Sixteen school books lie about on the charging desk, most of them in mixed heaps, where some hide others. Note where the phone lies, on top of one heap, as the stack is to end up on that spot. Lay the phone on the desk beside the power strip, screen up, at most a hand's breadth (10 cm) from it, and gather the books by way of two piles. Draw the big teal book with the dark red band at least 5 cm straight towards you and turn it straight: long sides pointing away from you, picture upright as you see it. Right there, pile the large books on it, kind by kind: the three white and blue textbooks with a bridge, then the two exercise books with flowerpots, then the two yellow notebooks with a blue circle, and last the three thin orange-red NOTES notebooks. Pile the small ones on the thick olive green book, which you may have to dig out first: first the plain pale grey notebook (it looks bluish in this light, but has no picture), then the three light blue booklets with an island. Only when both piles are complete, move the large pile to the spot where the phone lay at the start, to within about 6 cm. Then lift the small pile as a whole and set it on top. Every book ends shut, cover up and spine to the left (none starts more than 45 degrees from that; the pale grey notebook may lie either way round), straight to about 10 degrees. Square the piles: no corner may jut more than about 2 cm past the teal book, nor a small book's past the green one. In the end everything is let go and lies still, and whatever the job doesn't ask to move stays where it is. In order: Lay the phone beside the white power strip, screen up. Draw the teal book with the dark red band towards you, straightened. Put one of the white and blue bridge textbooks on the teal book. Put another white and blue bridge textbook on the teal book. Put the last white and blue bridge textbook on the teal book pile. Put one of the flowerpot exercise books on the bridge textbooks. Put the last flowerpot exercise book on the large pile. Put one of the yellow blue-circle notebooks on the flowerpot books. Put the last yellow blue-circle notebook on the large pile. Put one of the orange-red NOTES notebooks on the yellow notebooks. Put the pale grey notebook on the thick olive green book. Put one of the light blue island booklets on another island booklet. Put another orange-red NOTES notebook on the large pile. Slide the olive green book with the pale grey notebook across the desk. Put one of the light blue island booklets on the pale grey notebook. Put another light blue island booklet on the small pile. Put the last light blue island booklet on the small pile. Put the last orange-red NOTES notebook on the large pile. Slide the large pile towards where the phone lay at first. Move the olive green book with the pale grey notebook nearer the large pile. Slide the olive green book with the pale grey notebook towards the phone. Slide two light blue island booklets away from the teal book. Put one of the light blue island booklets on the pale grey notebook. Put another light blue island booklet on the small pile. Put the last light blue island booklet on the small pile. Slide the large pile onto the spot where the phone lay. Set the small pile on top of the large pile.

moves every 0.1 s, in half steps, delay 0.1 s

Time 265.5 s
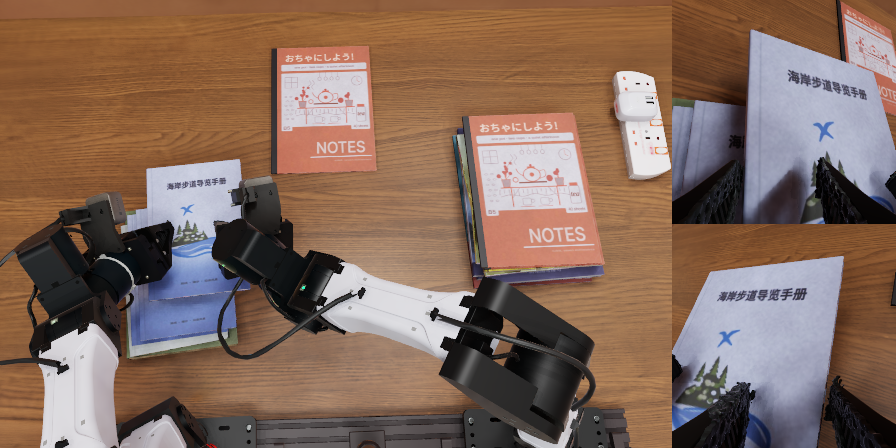C571 R458700315450561561586538533041 L431697314524563573590457508041

R403432409495494531500 L509458443534534490500
R408450423496496529500 L511474456533532491500
R414466432495496528500 L512492462531528495500
R428486449496498527500 L519508479530526496500
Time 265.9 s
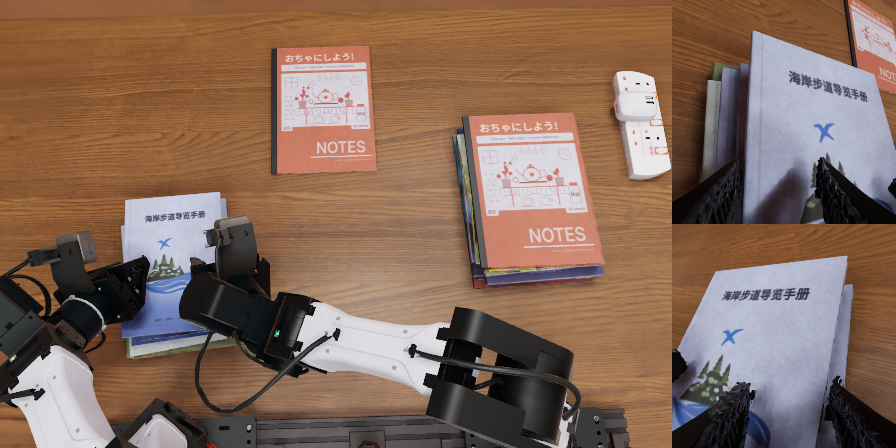C571 R451702304449560562586539533041 L424700303526562574590457505041

R441496466495498524500 L524518490528524495500
R452498478495496521500 L536520498523520492500
R461500480495494518500 L539518500518518488500
R463494479495494518500 L542508500518514485500
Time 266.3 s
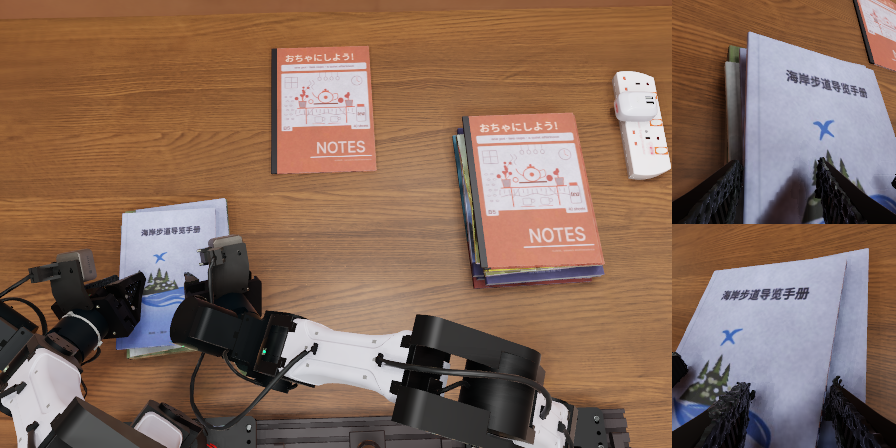C571 R449709302450559563586540531041 L422706301526561575592462499041

R465490477495492518500 L542504500514512483500
R475486487498496513500 L529494501512510489500
R487490494500500507500 L518488503511508495500
R497494500500502503500 L506488502510506500500
